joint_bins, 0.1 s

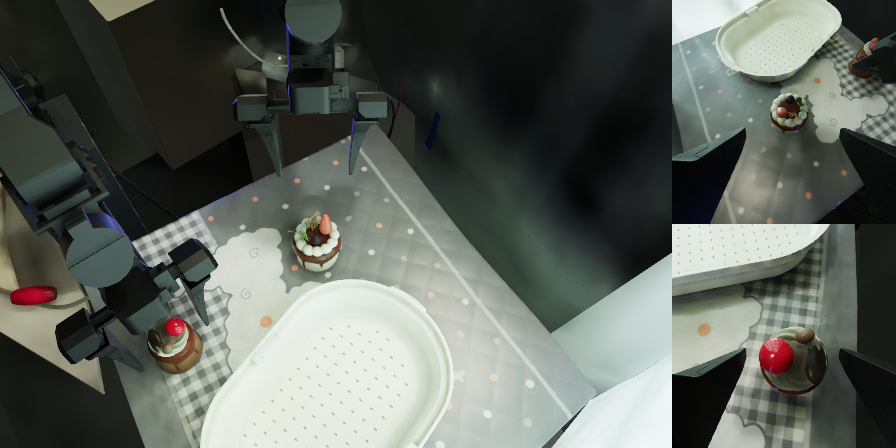R joints 4 106 61 -10 -1 0, 443 -215 46, 57 6 -82, 8 -100 -1, 86. L joints -28 92 59 -14 3 4, 376 41 131, 58 -37 -73, -54 -84 0, 86. Camera 732 -168 686, -42 28 -86, 56 83 0

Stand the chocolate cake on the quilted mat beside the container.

128 123 127 124 128 128 255 128 128 128 128 128 128 255
